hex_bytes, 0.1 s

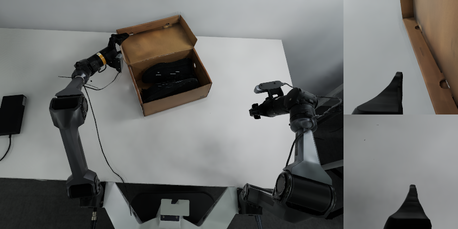R 350 712 337, -7 95 30, 98 1 19, 60. L -195 728 677, 66 13 74, -17 99 -3, 86. Camera 882, 2 91 41, 100 -2 0

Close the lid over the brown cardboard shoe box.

80080080080080080065481A7947E87FE83D8E6226
